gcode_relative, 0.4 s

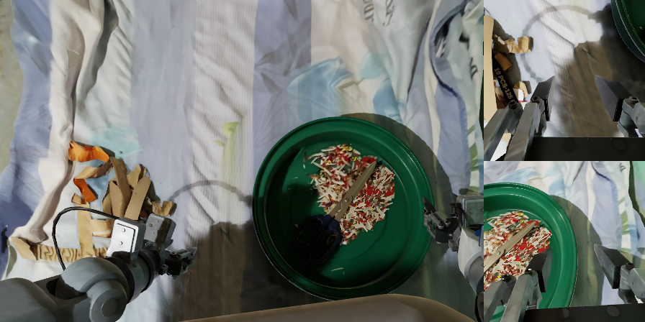R 311 -383 110, 71 0 -70, 0 -100 0, 52. L 283 100 101, 31 -36 -88, -43 -88 21, 48. Camera 103 12 1201, 29 -4 -96, -12 -99 0

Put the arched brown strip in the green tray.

T1 G91 G1 X0.0 Y0.0 Z0.0 A0.0 B0.0 C0.0 S51.9
T2 G91 G1 X5.0 Y58.1 Z1.5 A-2.3 B1.6 C3.8 S48.4
